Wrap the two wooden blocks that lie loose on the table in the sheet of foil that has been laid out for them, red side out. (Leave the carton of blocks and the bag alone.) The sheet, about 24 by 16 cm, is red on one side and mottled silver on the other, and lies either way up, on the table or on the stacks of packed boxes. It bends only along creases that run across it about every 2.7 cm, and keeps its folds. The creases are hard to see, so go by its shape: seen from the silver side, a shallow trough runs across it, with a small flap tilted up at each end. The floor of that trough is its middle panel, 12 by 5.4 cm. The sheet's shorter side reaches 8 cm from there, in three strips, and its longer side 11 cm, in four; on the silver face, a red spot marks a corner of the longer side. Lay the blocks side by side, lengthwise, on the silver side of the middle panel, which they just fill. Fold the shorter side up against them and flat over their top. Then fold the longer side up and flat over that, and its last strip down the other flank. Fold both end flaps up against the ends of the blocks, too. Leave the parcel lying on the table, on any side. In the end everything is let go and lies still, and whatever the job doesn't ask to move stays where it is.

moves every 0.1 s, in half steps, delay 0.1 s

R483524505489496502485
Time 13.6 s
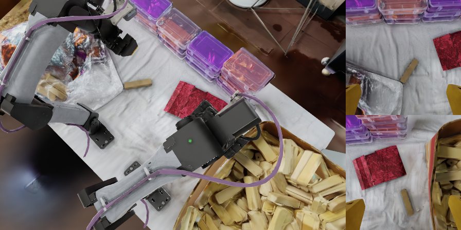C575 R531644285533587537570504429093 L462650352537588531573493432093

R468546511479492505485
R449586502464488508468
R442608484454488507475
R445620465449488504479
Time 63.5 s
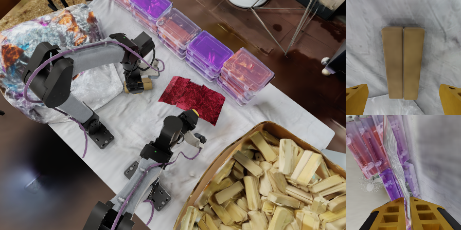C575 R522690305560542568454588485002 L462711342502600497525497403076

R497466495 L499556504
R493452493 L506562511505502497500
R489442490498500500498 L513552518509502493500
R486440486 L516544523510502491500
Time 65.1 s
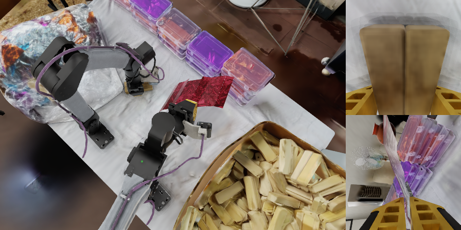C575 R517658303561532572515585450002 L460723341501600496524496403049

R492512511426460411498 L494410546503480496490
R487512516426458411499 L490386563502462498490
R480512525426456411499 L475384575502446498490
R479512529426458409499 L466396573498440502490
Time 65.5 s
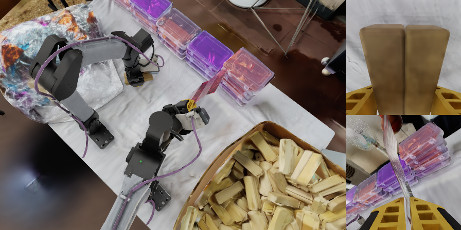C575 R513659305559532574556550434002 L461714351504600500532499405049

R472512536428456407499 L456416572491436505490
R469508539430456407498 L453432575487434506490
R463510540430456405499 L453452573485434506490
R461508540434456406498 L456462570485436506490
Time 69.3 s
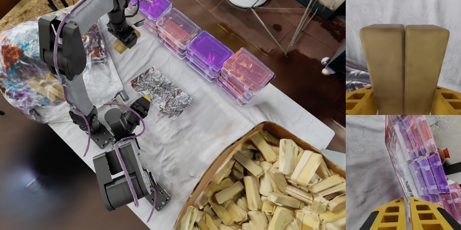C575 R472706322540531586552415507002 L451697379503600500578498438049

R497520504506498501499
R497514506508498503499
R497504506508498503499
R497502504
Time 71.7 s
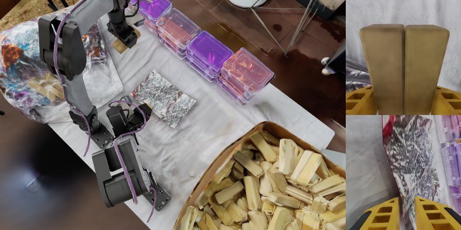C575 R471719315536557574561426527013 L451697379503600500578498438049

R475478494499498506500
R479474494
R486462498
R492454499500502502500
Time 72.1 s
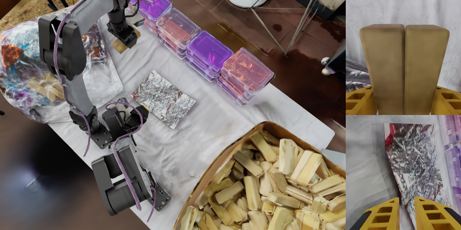C575 R467719313533558574562427530013 L451697379503600500578498438049

R495440503495502503500
R497434504493502503500
R500452502492502501500
R503476496490500500500
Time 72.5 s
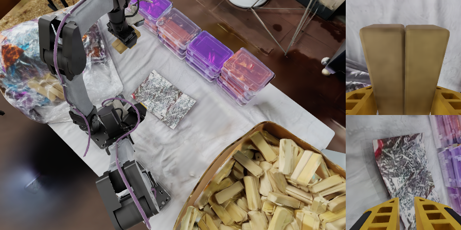C575 R466711314533558575564428528013 L451697379503600500578498438049

R503494492490500498500
R503492496492500501500
R500488502
R497484504
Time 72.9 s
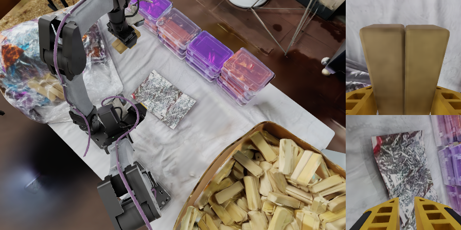C575 R467711313534560572563428531013 L451697380503600500578498438049

R495484507
R495488505
R498496502
hold
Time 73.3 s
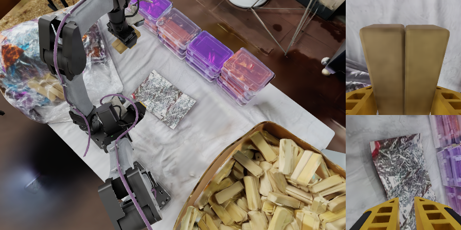C575 R466709313533561572563429531013 L451697380503600500578498438049

hold
hold
hold
hold
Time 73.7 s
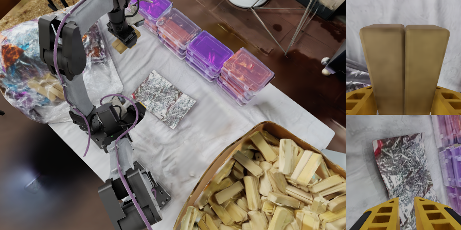C575 R466709313532562572564430532013 L451697380503600500578498438049

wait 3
L502516500500470500490
L504532501500438500490
L504548499500410500490
L505564493496396501490
L504572490494388501490
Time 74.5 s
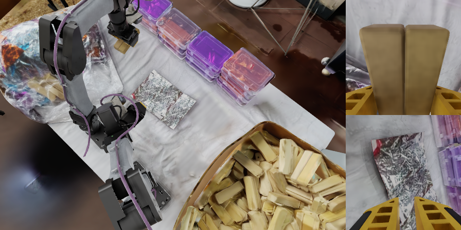C575 R466709313532562572564430532013 L452699381503600503591498459049

L505574495496384501490
L507580493494382501490
L508584491494382501490
L508596489494412501490
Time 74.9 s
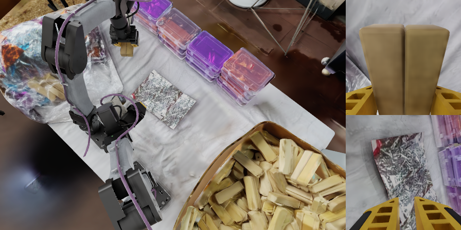C575 R466709313532562572564430532013 L453706381502600505599497511049

L508608489494444501490
L508604489494470501490
L508592489494484501490
L508562489496490501490
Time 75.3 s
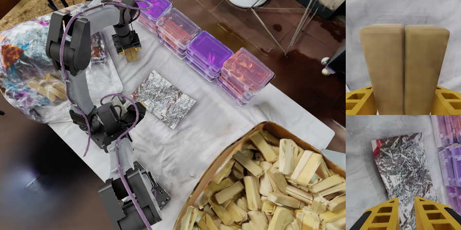C575 R466709313532562572564430532013 L453718381501600504592497538049

L508542487496494501490
L507534483494494501490
L504534478491496503490
L502534476491496503514
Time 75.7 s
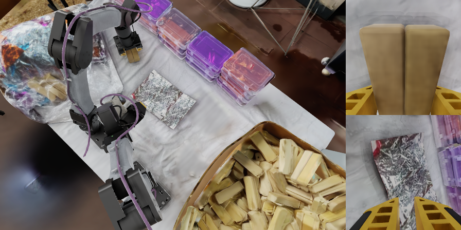C575 R466709313532562572564430532013 L454720383502600507592495540049

L500532474489496504513
L500528476491498505510
L499520484493498503500
L497510491
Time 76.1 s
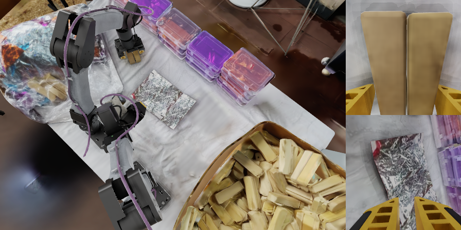C575 R466709313532562572564430532013 L455723381501600504591498541062

hold
R513492520496500522506
R524484540491502545506
R522482564485500566507 L498496498
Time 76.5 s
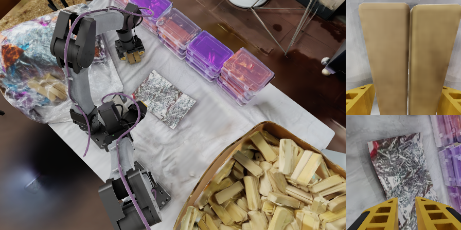C575 R468707315531563571568433529017 L455724380501600503591498541062

R498494573479492580500 L498488500
R470522570472484587506 L498474500500500500508
R453552561464482593500 L498460500500500500508
R440566559465482588507 L498438500500500500505
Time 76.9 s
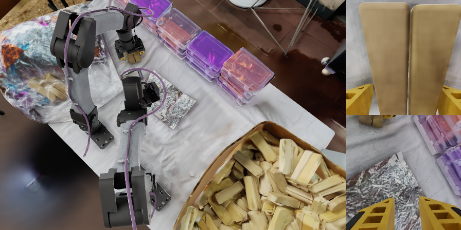C575 R475698332512570570588460525024 L455724380501600503591498541067

R433562560468484582505 L500416500
R428560569476486559508 L495386517502504498500
R428560577481490539506 L491362529505510497500
R433564576484492524507 L477346551507528497494
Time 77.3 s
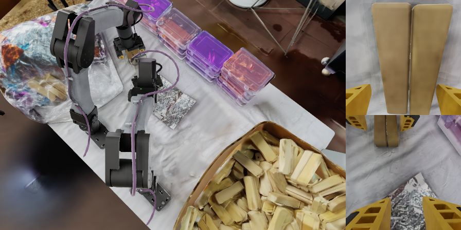C575 R470703348484576563595494530035 L455716382500600501591500541070

R437566577487494516505 L462342561505544497494
R439560561490494513505 L450360557500552500494
R447556548490494511500 L450392544493554503500
R462546522490496509500 L456438519485550506500
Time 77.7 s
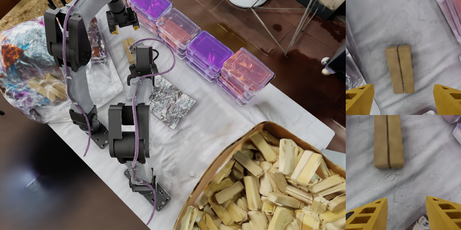C575 R465708359481576562595499531040 L452695395503599510596494527063

R470538507491496507500 L463460506481544507500
R473536493491496507500 L473472491485532504500
R473536491491494505500 L482474487489522502500
R473536491491494505500 L487478482492514501500
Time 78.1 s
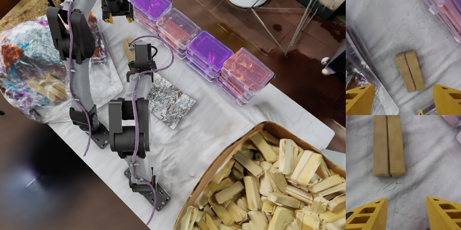C575 R464709362480576562595500531041 L448691399502600504599497511062

R473536491491494505500 L492478487496510499500
R477532492491494505500 L493480493498508500500
R485520493495496505500 L493482495500506500500
R492508497 L494482497
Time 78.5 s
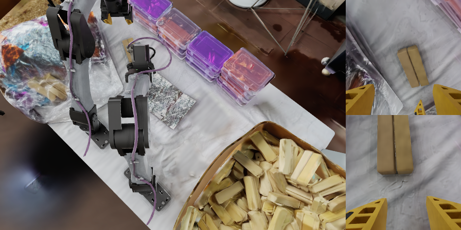C575 R461713361479578559595502532041 L447690398501600502600498507062

L494486499
L496490499
L498492500
L500494500
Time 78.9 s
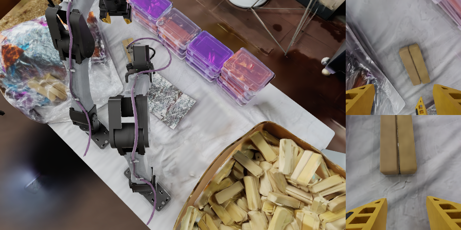C575 R461713361477578559594503533041 L446689397501600501600499506062

L502494500
L502494500
R503502496 L502494500
R503502496 L502494500
R503502496 L502496500
R503502496 L502494500
R503502496 L502496500
R502502498 L500496502
R503502496 L500496502
R500516512498498498505 L500496502
R497530528498498498505 L500496500
R495540542498496498507 L500496500
R493536554502496498505 L500496502
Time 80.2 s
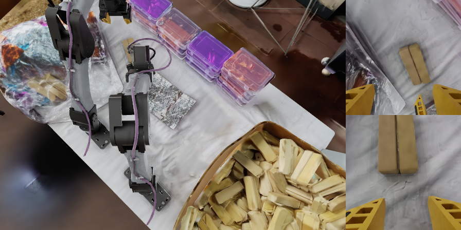C575 R460718363477580556594504533047 L446689397501600501600499506062

R492512551506496499500 L500496500
R489492545508496499500 L500496500
R488494535504496499500
R484494534
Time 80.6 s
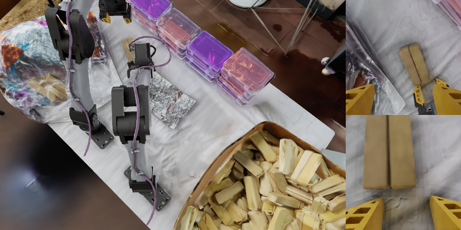C575 R460720368477579557594504533049 L446689397502600502600498506062

R482496536
R481498531
R483500528
R486502524
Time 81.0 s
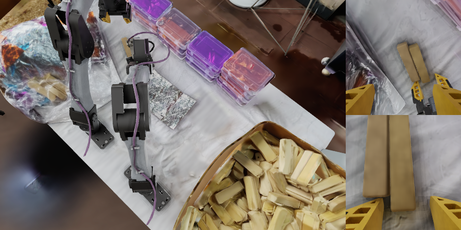C575 R458719374476577559594503535049 L446688397502600502600498506062

R489502514
R493504507
R494504501
R496504499
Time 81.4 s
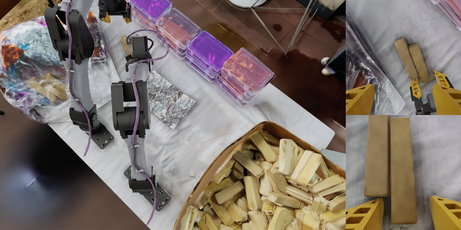C575 R458719375476577559594503535049 L446688397502600502600498506062

R496504501496500499462
R496504501496500499462
R496502501496500499480
R496502501498500498489
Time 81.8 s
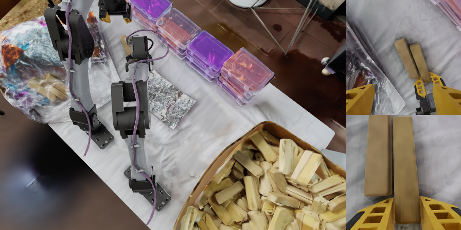C575 R458719375476577559594503535024 L446688397502600502600498506062

R496504501498500498489
R496504501498500500489
R500502500
hold
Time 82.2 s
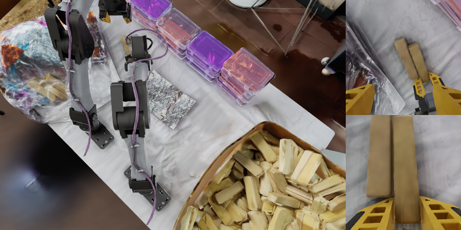C575 R457719375475577558593503536023 L446688397502600502600498506062

R502502498
R502502498
R502502498
R502502498
R502502498
R502502498
hold
R502502498
hold
R502502498
R502502498
R503494496
R503486494
R506472491
R506458487
R507440483
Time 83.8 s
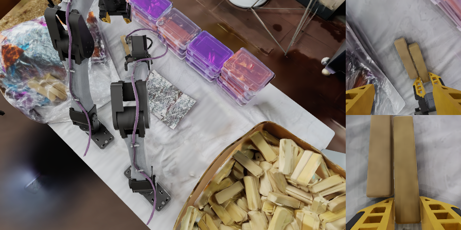C575 R457719375475578558593503535023 L446688397502600502600498506062

R510422479
R509416481501508520490
R508412489505516543490
R501410496510520564490
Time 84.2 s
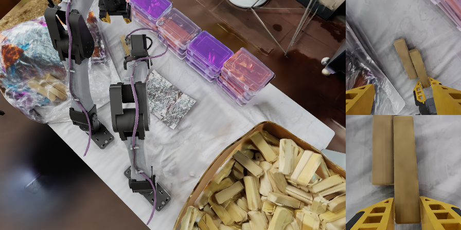C575 R457717372474581553594508533024 L446688397502600502600498506062

R503414494510524577490
R499414496513524583490
R490408500516522586490
R485400504520522586490
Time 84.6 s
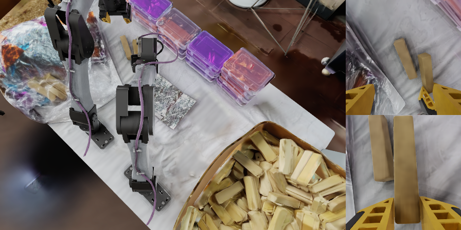C575 R460714369459573555591539516024 L446688397502600502600498506062

R485390508522522585490
R489384508524522585490
R491380507526522585490
R495380503527524583490 L519490481500508500500
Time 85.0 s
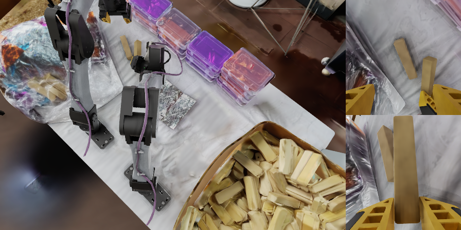C575 R459711368444556562570571499024 L446688397502600502600498506062

R498378502527524583490 L537480461498516500500
R500376502529524582490 L559472439500524498500
R502376500531522580490 L577460424505530497500
R503388492529522580490 L578458418507532497494
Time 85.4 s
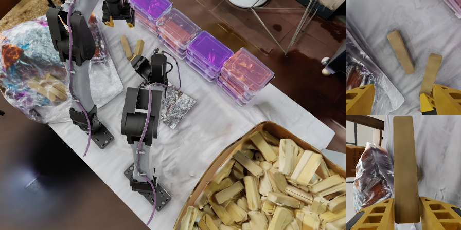C575 R460703367440529574531594488024 L452689389500600498600499498062

R507406485525522579490 L575462427509532497494
R507430485521516558490 L560476445507526497500
R506438489521510534490 L548486457505520497500
R507438495524506514490 L526490476505512497500
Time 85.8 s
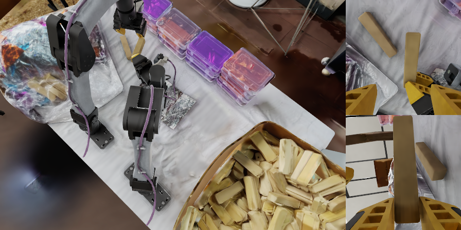C575 R461699366441511580501599487024 L462685379501600499599499484057

R509446495523504506490 L514488490505506497500
R509458493520504501490 L506484499507504497500
R508466491518504499490 L506484501507504497500
R505470493517502497490 L504484499505504497500
